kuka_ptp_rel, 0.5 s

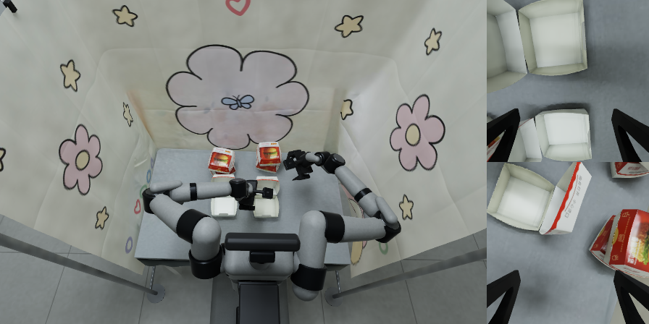R joints -30 67 -32 -115 2 0 -69, 443 -168 217, 3 48 -88, 92 33 21, 89. L joints -55 43 -78 -132 10 66 -38, 312 15 171, 5 -20 -98, -99 10 -7, 88. Camera -169 44 1326, 51 1 -86, 2 -100 0

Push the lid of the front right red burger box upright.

END
